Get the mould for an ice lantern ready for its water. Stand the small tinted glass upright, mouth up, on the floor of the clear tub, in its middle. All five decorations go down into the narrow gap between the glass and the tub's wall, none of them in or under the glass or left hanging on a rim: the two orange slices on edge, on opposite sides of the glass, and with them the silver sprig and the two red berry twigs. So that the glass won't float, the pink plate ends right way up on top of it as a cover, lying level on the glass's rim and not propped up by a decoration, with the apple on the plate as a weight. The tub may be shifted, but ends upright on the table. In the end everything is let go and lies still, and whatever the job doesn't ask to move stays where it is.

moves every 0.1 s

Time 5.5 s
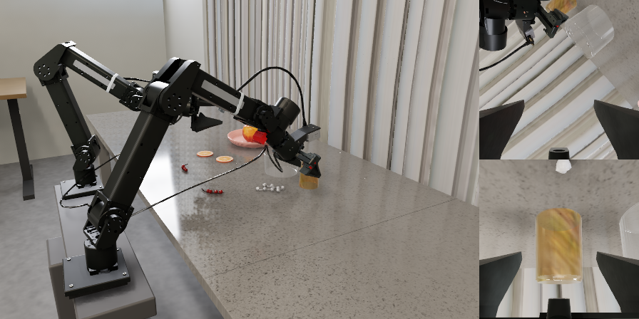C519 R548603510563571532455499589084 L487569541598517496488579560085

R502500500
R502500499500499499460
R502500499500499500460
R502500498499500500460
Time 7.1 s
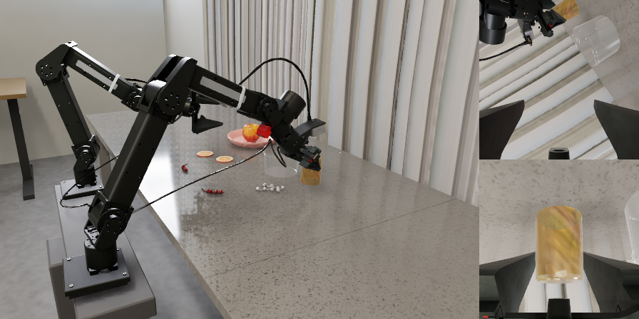C519 R550597506560572535456493589051 L487570542598515487492588547085

R493473493519500508490 L500498497480508499500
R484469503522499509490 L500499498480509499500
R479469509522499509490 L499498498480509499500
R475473513522499509490 L499498498480508499500
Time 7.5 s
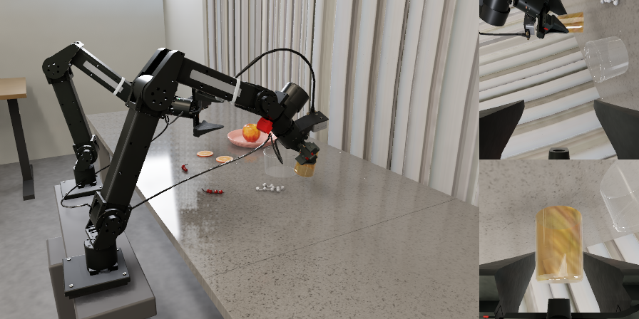C519 R544589504552569550459468586051 L487570541596510475497597525085

R476473515522499509490 L499497498480508499500
R476473516522499508490 L499498499482508500500
R477473516522499508490 L499497499484507500500
R476474517523499508490 L499497498489505499500
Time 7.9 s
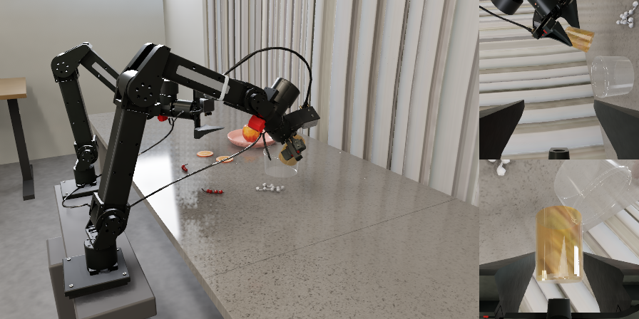C519 R536584508545561566465444575051 L487569541594503466499600505085

R476474518523499508490 L499498499492503499500
R475474519523499508490 L499498500495502500500
R475473520522499508490 L499499500497501500500
R474473521522498507490
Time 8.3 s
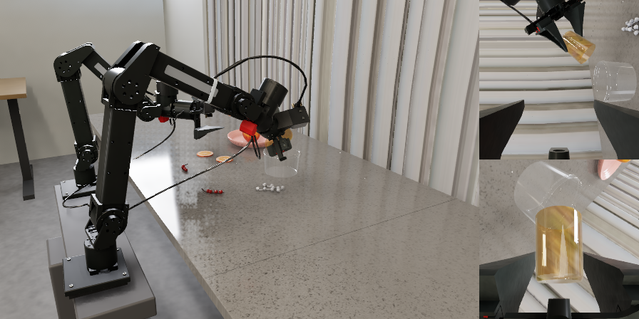C519 R527579513539548578474424560051 L487569541593500464500600500085

R474474520523499507490
R474475519523499508490
R474474519523498508490
R474474519523498507490
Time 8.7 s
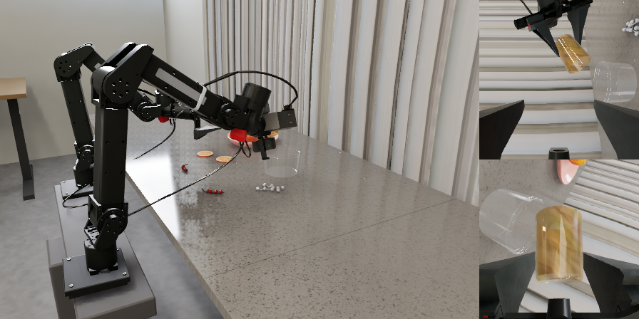C519 R518574519535532588485409539051 L487569541593500464500600499085

R473475519522498507490
R472476519522499507490
R472477519523499507490
R477483516521499506490
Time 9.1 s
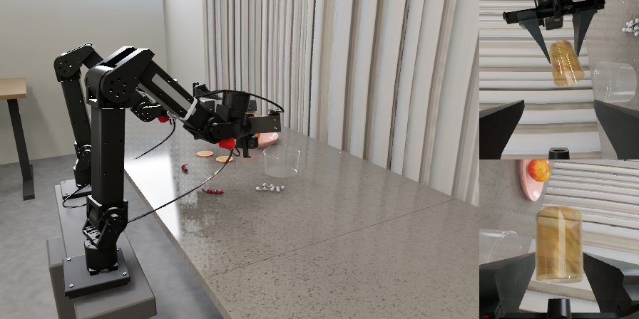C519 R508571526532514594496402517051 L487569541593500464500600499085

R483489512519500505490
R488493508514500504490
R490492506511499502490
R494489504507499500490 L511500496
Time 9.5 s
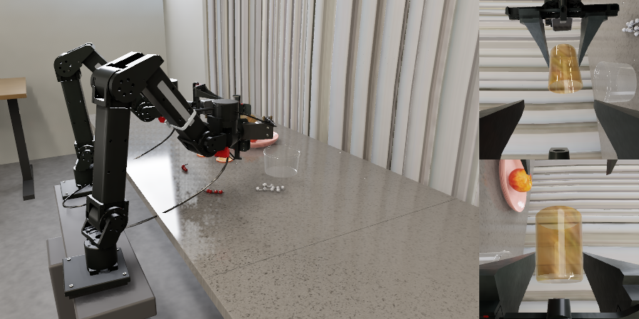C519 R505572528532503595502400503051 L487569541593500463500600499085

R496490502504499499490 L520499492
R497492501503499499490 L519498492
R497492501503499498490 L516498495
R497492501503499498490 L514499496
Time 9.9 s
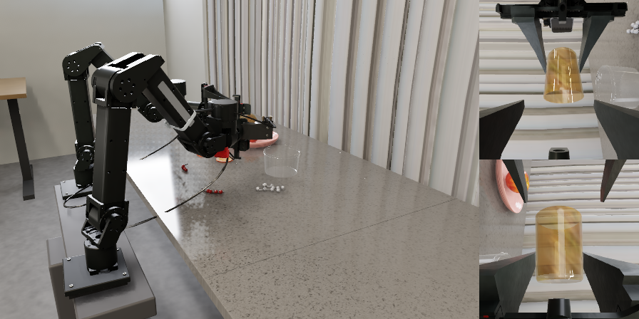C519 R505571529532502595502400501051 L493569538593500463499600499085

R497492501 L513499496
R497494501 L511498496
R498496501 L510499497
R498496500 L508500497
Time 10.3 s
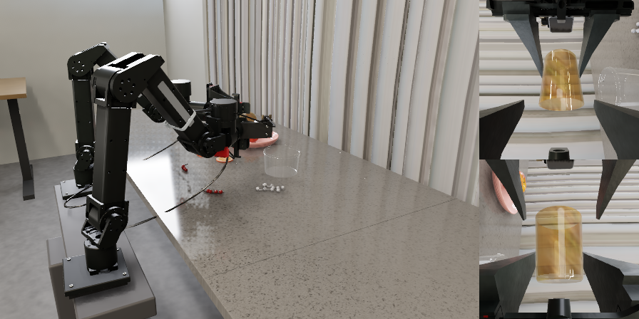C519 R504570529532500595501400500051 L497569536593500463500600499085

R499497500 L508500498
L508499498
L508500498
L505501498
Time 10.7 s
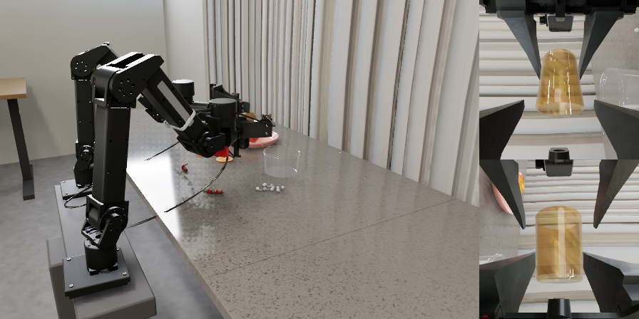C519 R504569529532500595501400500051 L500569535593500463500600499085

L502501499
L501500500500500500460
L501500500500500501460
L501500500500499500460
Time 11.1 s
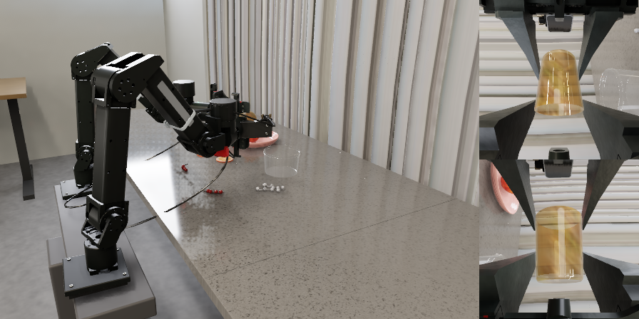C519 R504569529532500595501400500051 L500569535593500463500600499056

L501500501500499500460
L501500500500499500460
L501500500500500500460
hold
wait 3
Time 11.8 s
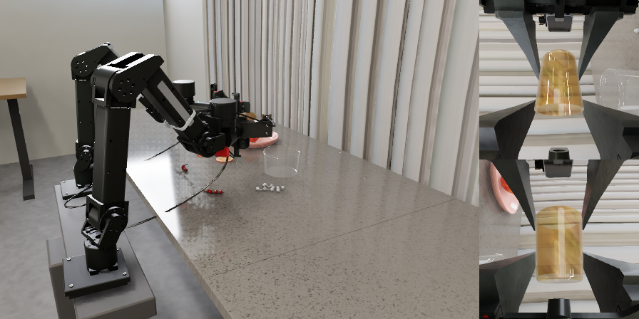C519 R504569529532500595501400500051 L500569535593500463500600499056

R499500501500500500534
R499500501500500500534
R499501500499500500528
R501504499499500501508 L499497499
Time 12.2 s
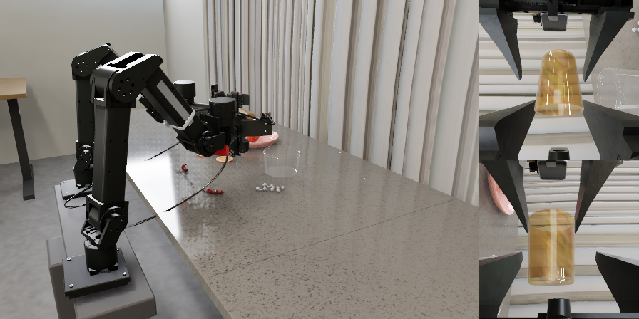C519 R504568529532499595500400499082 L500570535593501463498600499056

R501504499 L499497499
R501504499 L499497500
R501504500 L499497500
R500503499 L499498500
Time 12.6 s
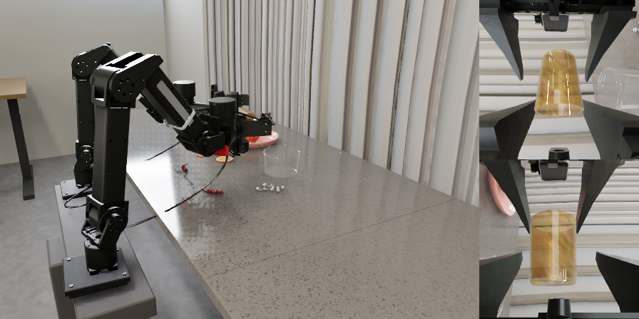C519 R504569529531499595501400499083 L500569535593501463499600499056

R500503498
R496502485
R492500474
R490497468
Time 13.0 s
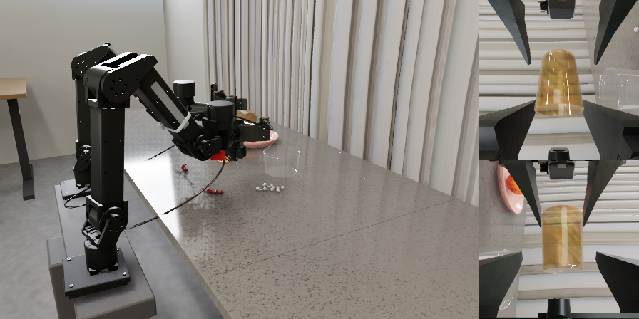C519 R502570522532501595502400501083 L500569535593500463499600499056

R489495468
R492497478497499495500 L504500500505501501490
R495497488493498492500 L508500500510502502490
R496500491488497488460 L512501499516503504490
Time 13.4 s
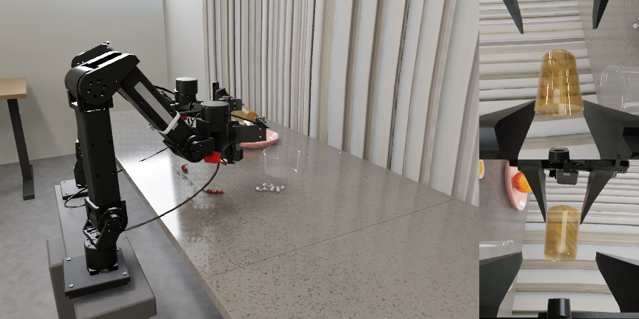C519 R499570515530504595496400506076 L502568535592504462499600507056

R496501490485497486460 L514503499519504505490
R497502489484496484467 L515505499521505506490
R497503489484496484486 L515507499522505507490
R497505489483496484495 L515508499522505507490
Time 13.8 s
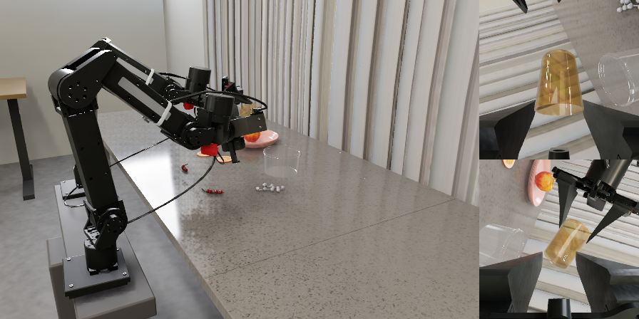C519 R498570511528518594478406524037 L508566535589519459495595531056

R497504489483496483500 L515508498522505507490
R499506489483496483500 L515509498522505507490
R500506489484496483500 L514509499522505507490
R502507490484497483500 L514510500522505506490
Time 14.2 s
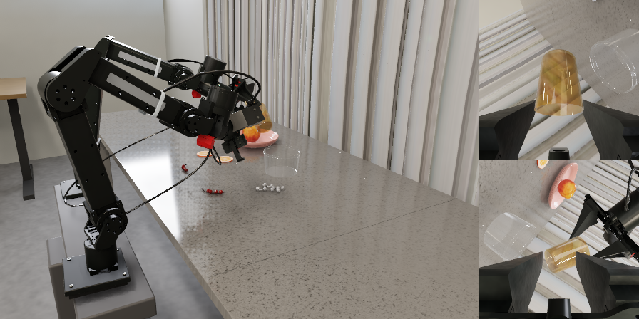C519 R497572507527531591458419540036 L514567535585535460492583555056

R503507490484497483500 L514510500523505506490
R504508491483497483500 L514511499523505507490
R505508492483497483500 L513511499522505507490
R506509493483497483500 L513513500522505507490
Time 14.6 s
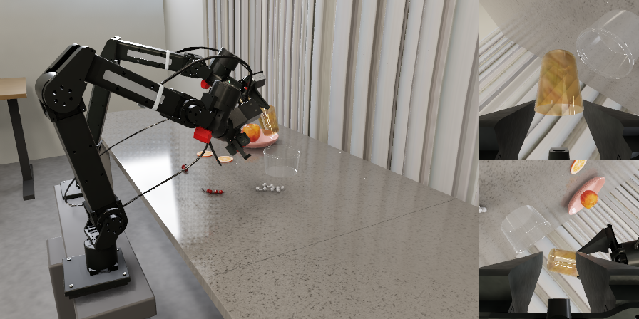C519 R499576504531544584442438553036 L519568535580550466492564576056

R506509494484497483500 L513514501522505507490
R506509496484497483500 L512515500522505507490
R507509497483497483500 L512515500522505507490
R508509497483497483500 L511516500522505507490
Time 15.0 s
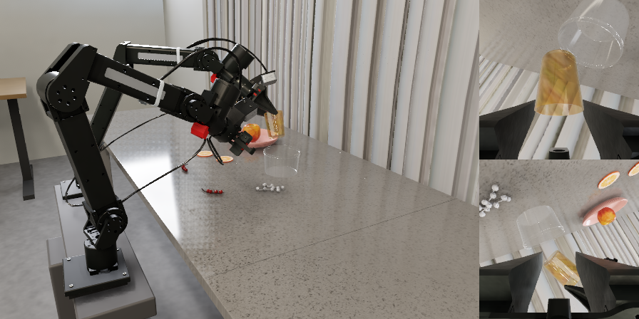C519 R500579503537553576430463560036 L525570535575562476494542591056

R508509497483497484500 L511517501522505507490
R508508497485497485500 L509517501521504507490
R507506498487497487500 L507516501518504506490
R506504499490498489500 L505515501515503506490
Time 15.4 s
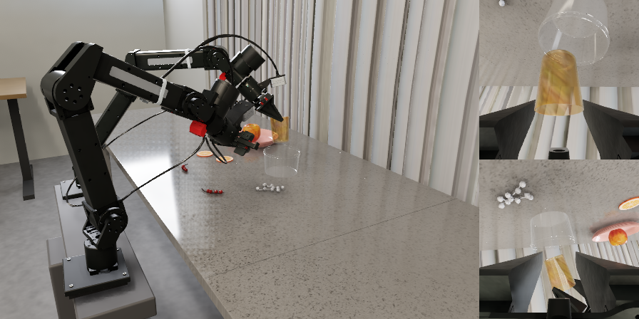C519 R502583502543560568423486562036 L529573535571570488498519598056

R504501499494499493500 L502511501509502504490
R504501499494499493500 L501511501508502504490
R504502499493499492500 L503511501509502504490
R504503498492499491500 L505513500511502505490
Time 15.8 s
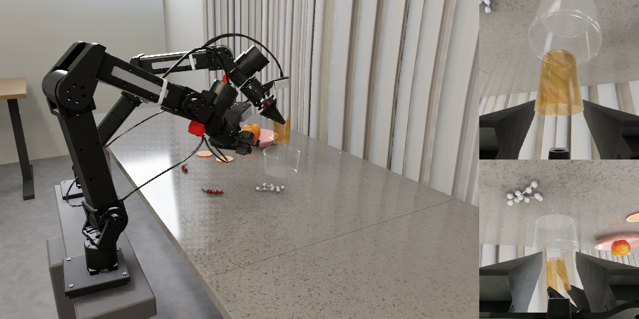C519 R503584502547562563420498561036 L530575535569572493501509600056

R504502498493499492500 L504515500511502505490
R503501499495500495500 L501513500508502504490
R502499500498500497500 L499509501504501503490
R502498500 L499506501
